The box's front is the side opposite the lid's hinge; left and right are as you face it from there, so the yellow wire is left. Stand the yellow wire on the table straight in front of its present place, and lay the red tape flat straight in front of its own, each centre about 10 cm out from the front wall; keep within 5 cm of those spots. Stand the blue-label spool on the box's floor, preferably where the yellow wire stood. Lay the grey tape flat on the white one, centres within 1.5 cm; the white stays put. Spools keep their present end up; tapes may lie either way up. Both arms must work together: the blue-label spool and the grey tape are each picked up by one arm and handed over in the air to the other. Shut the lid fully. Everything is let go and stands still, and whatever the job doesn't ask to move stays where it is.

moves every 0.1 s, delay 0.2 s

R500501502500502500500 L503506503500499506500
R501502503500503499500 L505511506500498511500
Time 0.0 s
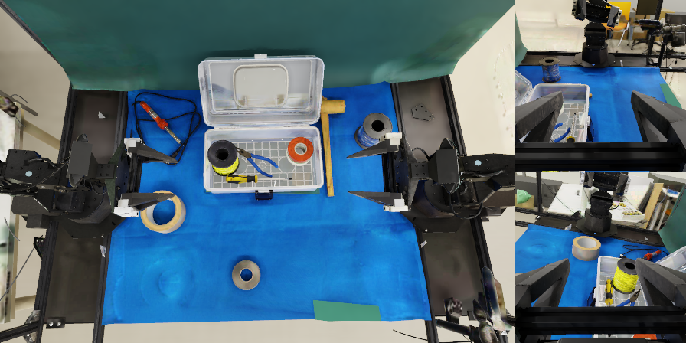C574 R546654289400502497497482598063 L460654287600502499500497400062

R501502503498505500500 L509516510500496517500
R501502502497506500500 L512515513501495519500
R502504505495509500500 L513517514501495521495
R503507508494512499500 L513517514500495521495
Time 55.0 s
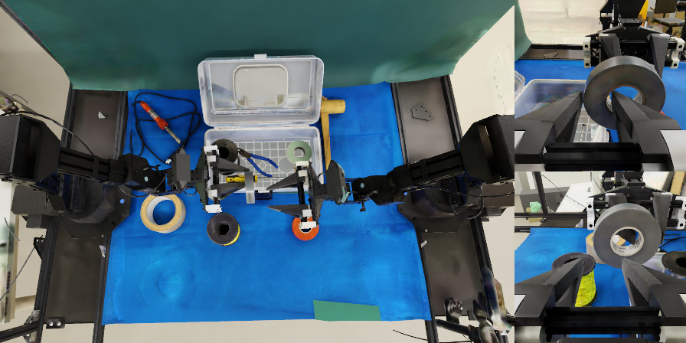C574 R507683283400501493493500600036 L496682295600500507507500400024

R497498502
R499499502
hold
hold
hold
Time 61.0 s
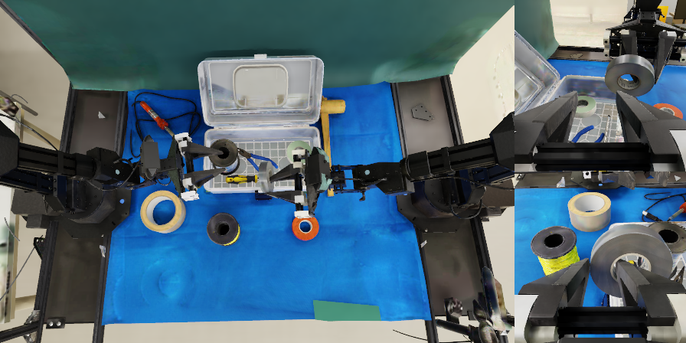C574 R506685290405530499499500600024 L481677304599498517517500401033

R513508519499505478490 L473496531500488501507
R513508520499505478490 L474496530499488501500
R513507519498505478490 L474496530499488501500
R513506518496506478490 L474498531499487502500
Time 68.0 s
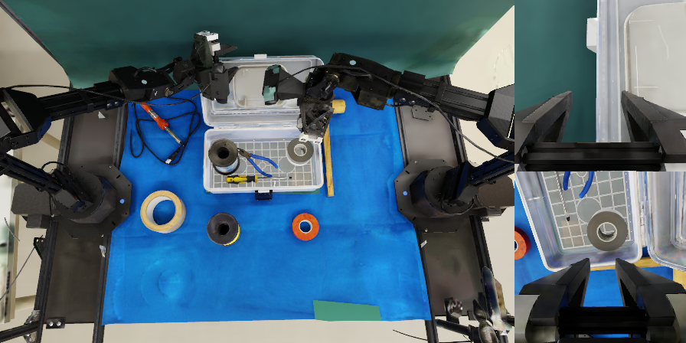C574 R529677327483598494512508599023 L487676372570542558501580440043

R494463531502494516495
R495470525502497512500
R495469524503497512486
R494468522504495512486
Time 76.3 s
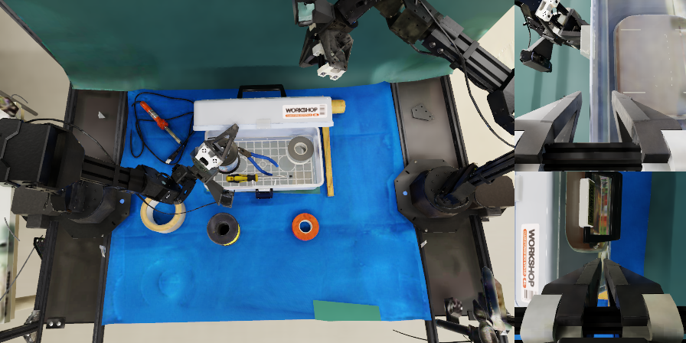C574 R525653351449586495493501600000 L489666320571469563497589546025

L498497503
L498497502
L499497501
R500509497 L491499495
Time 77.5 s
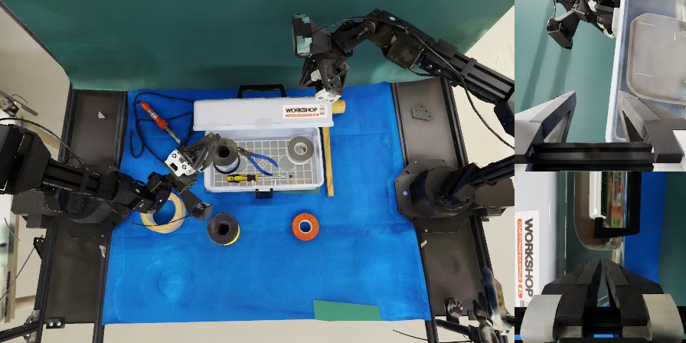C574 R526666345450586496494501600000 L478663313574470561511594534036

R499505461 L484490481483515495508
R499508460 L485492482483515495516
R499511460 L485492482483515495513
R499513462 L487494484484513497507
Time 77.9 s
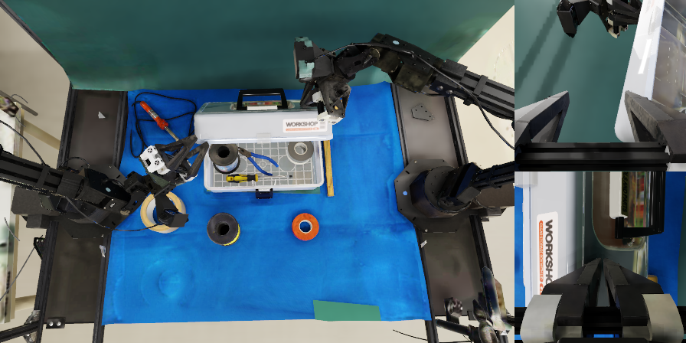C574 R526668333449586497494500600000 L471656307581474552526596508052

R499516463 L489495485486512498500
R499519465 L495501490492508500500
R499520466 L500504494497504502500
R499523468 L503506496500502503500
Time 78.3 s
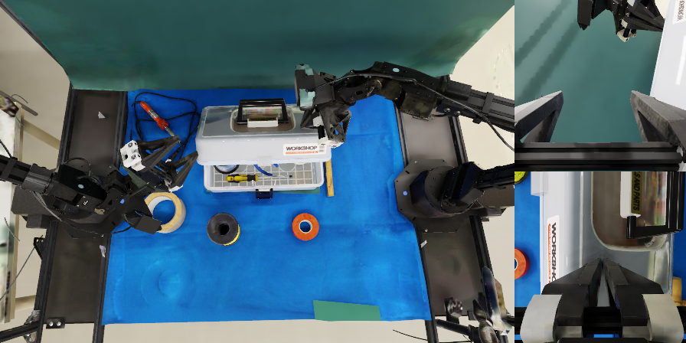C574 R526671322449586497494500600000 L466652303586476545532594488062

R500525470 L504507496500501503500
R500525474 L503506496
R500523478 L504506496
R500520482 L503504497
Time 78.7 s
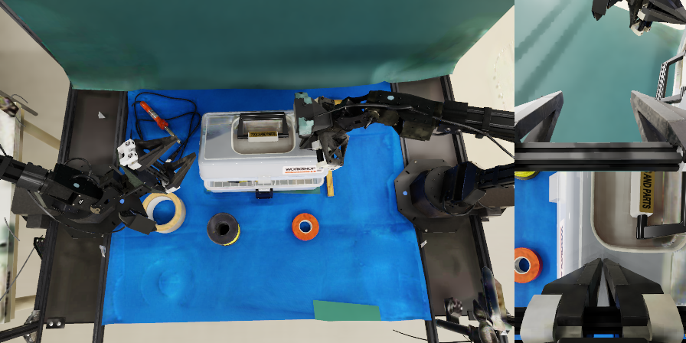C574 R527679311449586496494500600000 L465652302587477544533593483062

R500513489 L502503498
R501513491 L501501499
R501514492
R501515493
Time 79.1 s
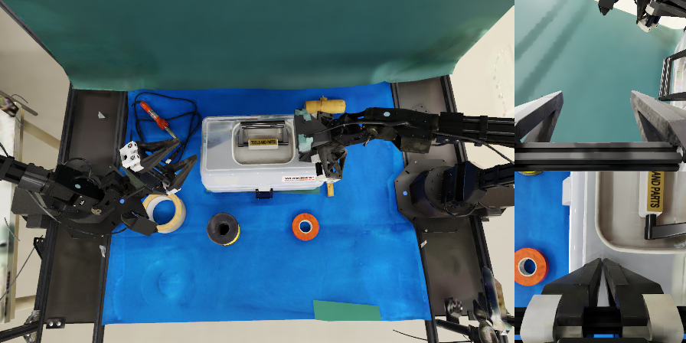C574 R527684306449586496493500600000 L466653302588479543531594484062

R501514492
R500512494
R500511495
R501512494
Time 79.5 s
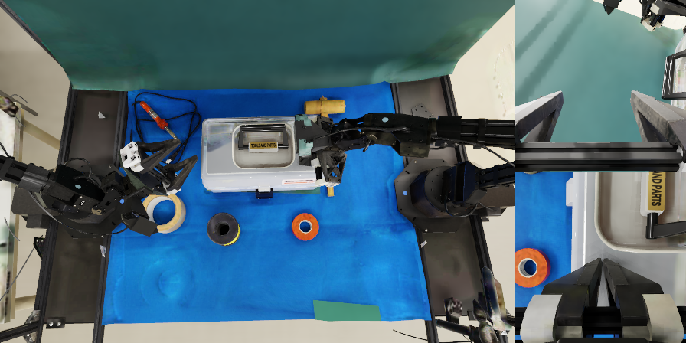C574 R527686305448585497493500600000 L466653301588479543531594484062

R501514494
R501512494
R501509496
R502510496
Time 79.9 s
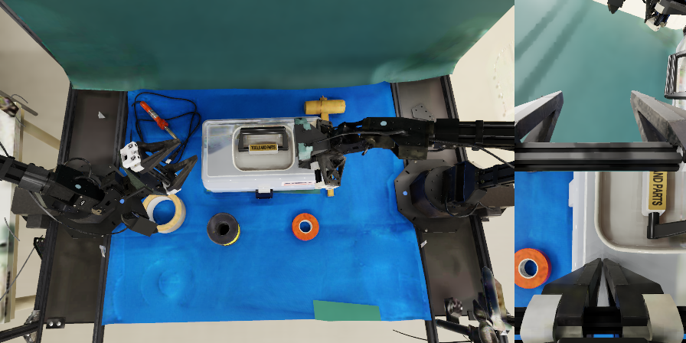C574 R527688304448585497493500600000 L466653301588479543531594484062

R502509496
R502510496500499497500
R502509496500499497500
R502508496
R502508496
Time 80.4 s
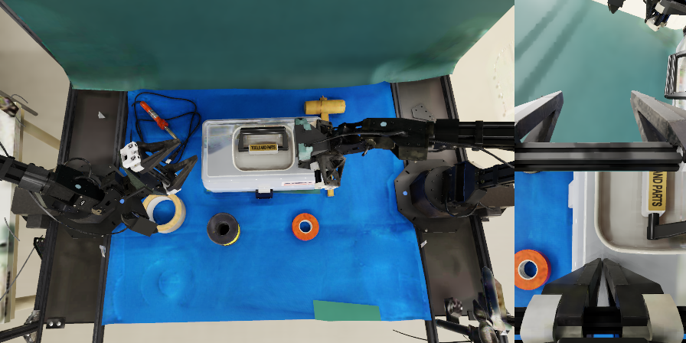C574 R527688304448585497494500600000 L466653301588479543531594484062

R502508496
R502508496
R502508496
R502508496
R502508496
R502508497
R502508496
R502508496
R503494496499498498514
R503479496499499498511
R515464498500499498538
R523450501501499501531
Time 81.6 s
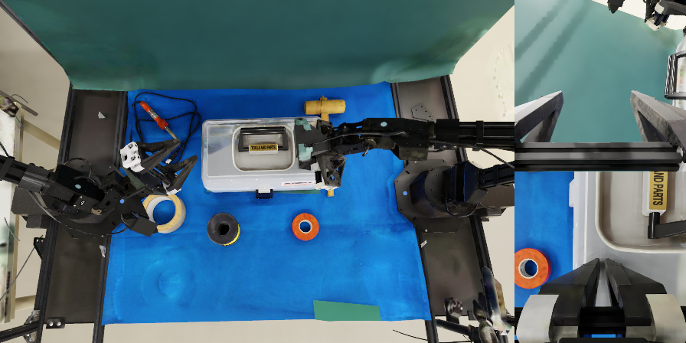C574 R527688303449586496493500600007 L466653301588479543531594484062

R525450503501500502539
R524457505500501502524
R514473505501501501512
R504485503
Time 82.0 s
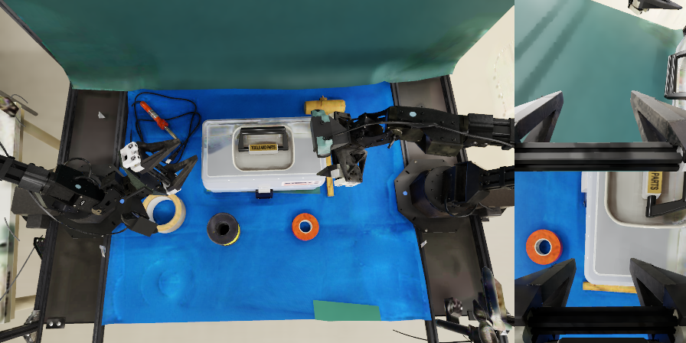C574 R536674303451587495492501600056 L466653301588479543530594484062

R498492502
R497494502
R497494502
R497494502
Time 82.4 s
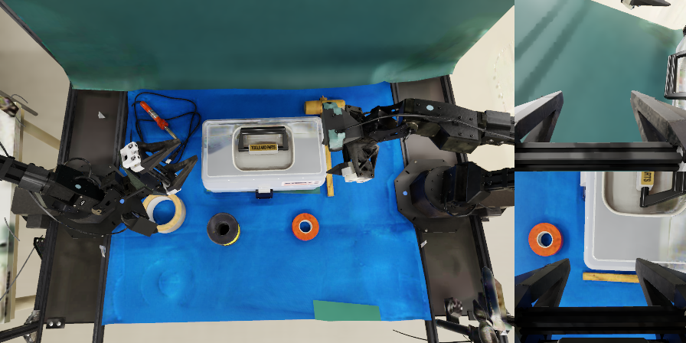C574 R539671303451587496492500600062 L466653301588479543530594484062

R497495501
R498497501
hold
hold
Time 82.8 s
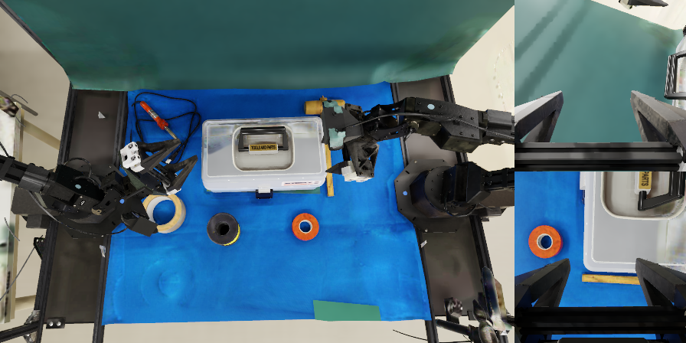C574 R538669304450587496492500600062 L466653301588479543530594484062

hold
hold
hold
hold
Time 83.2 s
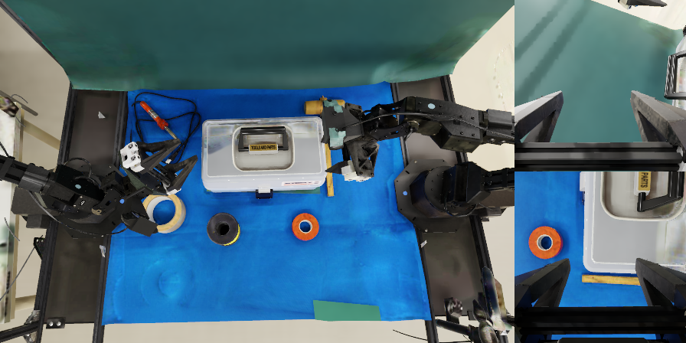C574 R538669304450586496492500600062 L466653301588479543530594484062

hold
hold
hold
hold
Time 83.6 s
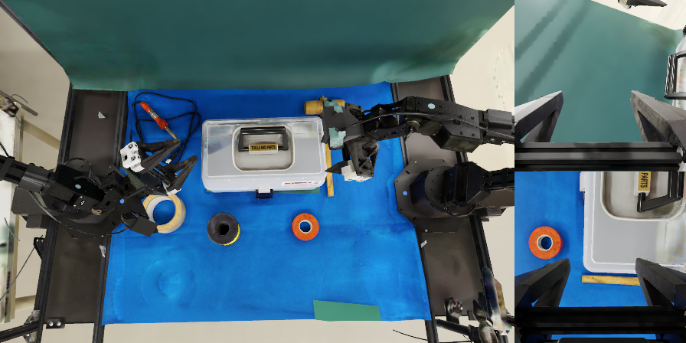C574 R538669304450586496492500600062 L466653301588479543530594484062

hold
hold
hold
hold
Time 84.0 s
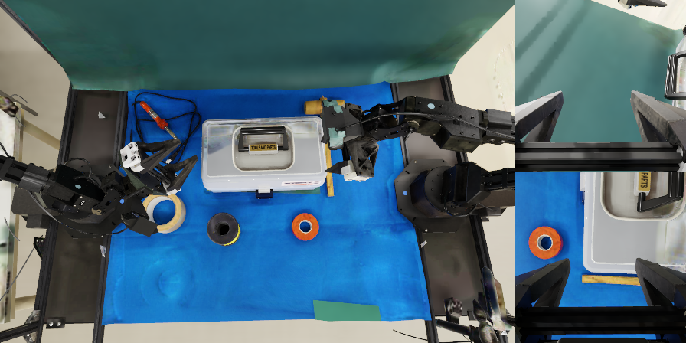C574 R538669304450587496492500600062 L466653301588479543530594484062

done
